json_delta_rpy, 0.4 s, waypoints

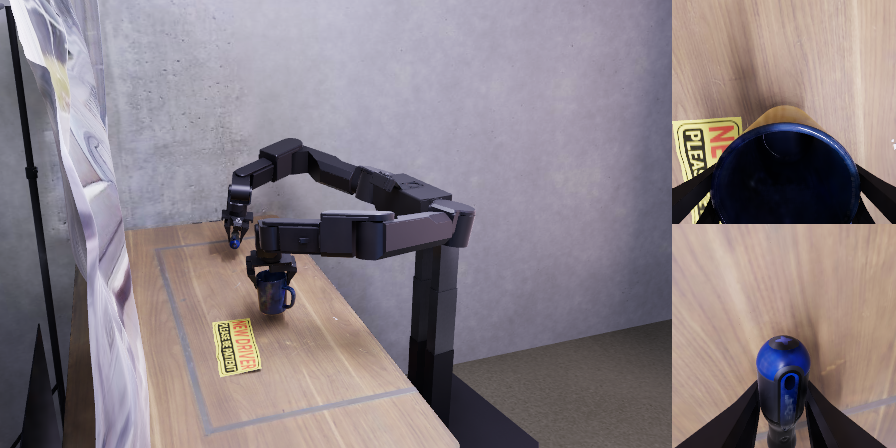R 545 -376 65, 12 -10 -99, 93 -33 15, 33. L 599 81 109, -9 -23 -97, -96 29 2, 81. Base. Camera 1163 1530 840, -43 -83 -34, -89 46 0

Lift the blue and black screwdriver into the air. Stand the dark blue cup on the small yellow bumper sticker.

{"right": {"position": {"x": 3.5, "y": 19.3, "z": 28.0}, "rotation": {"roll": -7.0, "pitch": -8.7, "yaw": 11.6}, "grip": 0.00}, "left": {"position": {"x": 8.9, "y": 6.6, "z": -1.6}, "rotation": {"roll": 0.5, "pitch": -0.1, "yaw": 14.8}, "grip": 0.41}}
